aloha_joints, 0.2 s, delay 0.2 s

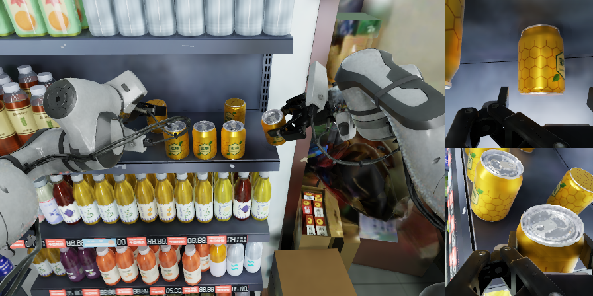R joints 23 -5 -14 -102 58 116 73, 591 -5 81, 24 82 -52, 94 -6 33, 66. L joints -12 -31 19 -134 -3 165 12, 580 355 94, 87 -3 -49, 3 100 0, 89. Camera -108 2 474, 81 16 -57, 19 -98 0
[-0.213, -0.539, 0.325, -2.344, -0.048, 2.874, 0.217, 1.00, 0.399, -0.079, -0.238, -1.781, 1.008, 2.019, 1.278, 0.75]

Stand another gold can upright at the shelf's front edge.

[-0.213, -0.539, 0.325, -2.344, -0.048, 2.874, 0.217, 1.00, 0.404, -0.228, -0.202, -2.030, 1.242, 2.160, 1.491, 0.30]
